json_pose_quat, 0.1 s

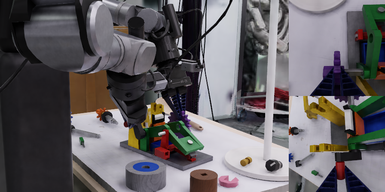R 204 31 90, 38 60 -71, 18 -80 -58, 15. L 375 46 85, 10 -44 -89, -98 -22 0, 11. Camera -261 -909 385, 47 86 -21, 88 -48 0
{"right": {"position": [0.204, 0.031, 0.090], "rotation": [0.319, -0.923, -0.022, -0.214], "gripper": 0.015}, "left": {"position": [0.375, 0.046, 0.085], "rotation": [0.142, 0.759, -0.609, 0.181], "gripper": 0.011}}

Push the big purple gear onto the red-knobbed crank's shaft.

{"right": {"gripper": 0.000}, "left": {"position": [0.371, 0.044, 0.085], "rotation": [0.145, 0.759, -0.609, 0.178], "gripper": 0.000}}
